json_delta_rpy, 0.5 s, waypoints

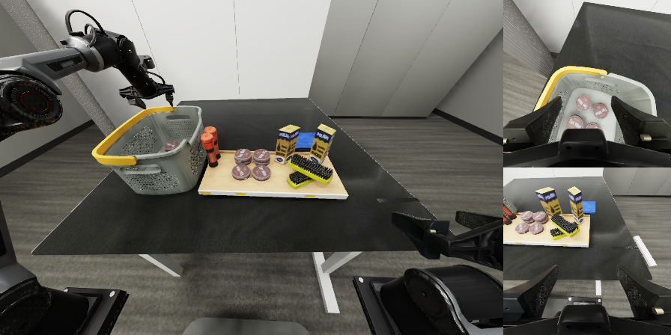R 90 -338 202, 78 -2 -63, -2 -100 1, 106. L 578 319 233, 59 15 -80, 25 -97 0, 90. Camera -22 -24 439, 73 -2 -68, -4 -100 -1

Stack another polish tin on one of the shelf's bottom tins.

{"right": {"position": {"x": 0.0, "y": -0.1, "z": 0.0}, "rotation": {"roll": -0.1, "pitch": 0.0, "yaw": 0.0}}, "left": {"position": {"x": 4.1, "y": 15.5, "z": -158.9}, "rotation": {"roll": -0.5, "pitch": 4.9, "yaw": 11.8}, "grip": 0.85}}
